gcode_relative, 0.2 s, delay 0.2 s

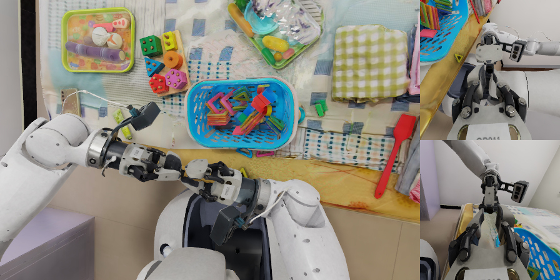R 329 31 228, 32 88 34, 88 -41 24, 25. L 335 48 235, -32 -88 -34, -36 -22 91, 15. Camera 454 -177 701, -10 31 -95, -3 -95 -31

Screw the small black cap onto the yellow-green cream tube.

T1 G91 G1 X0.0 Y0.4 Z0.1 A0.0 B0.0 C0.0 S0.0
T2 G91 G1 X0.0 Y0.0 Z0.0 A0.0 B0.0 C0.0 S0.0
